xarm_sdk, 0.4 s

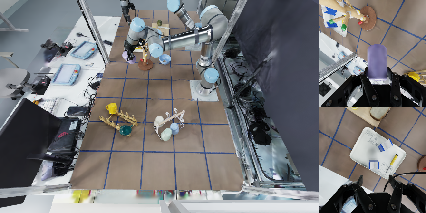R 802 -367 229, -1 1 -100, -51 86 1, 83. L 700 301 334, 42 -20 -89, -39 84 -37, 63. Camera 447 1137 1015, -2 -49 -87, -100 -1 3
right.set_servo_cartesian([802.0, -367.0, 229.1, 179.4, -0.2, -149.7])
right.set_gripper_position(808)
left.set_servo_cartesian([700.4, 300.6, 333.7, -157.1, 16.0, -148.7])
left.set_gripper_position(611)

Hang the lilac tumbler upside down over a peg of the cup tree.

right.set_servo_cartesian([801.9, -367.0, 229.1, 179.5, -0.2, -149.7])
right.set_gripper_position(812)
left.set_servo_cartesian([708.2, 164.3, 360.0, -150.0, 12.0, -158.8])
left.set_gripper_position(222)
